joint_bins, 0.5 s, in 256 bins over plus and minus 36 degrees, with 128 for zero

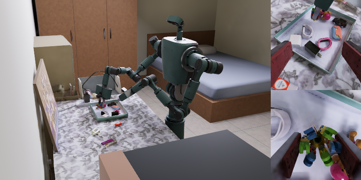R joints 145 -97 44 61 28 -91 -158, 543 -196 59, 24 10 -97, 37 -93 0, 36. L joints -104 -97 143 -113 -14 75 -4, 436 4 173, 34 -72 -61, -85 -51 12, 55. Camera 949 1675 872, -32 -88 -34, -94 35 0

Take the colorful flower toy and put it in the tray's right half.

129 138 108 125 144 144 135 63 128 128 128 128 128 128 128 164
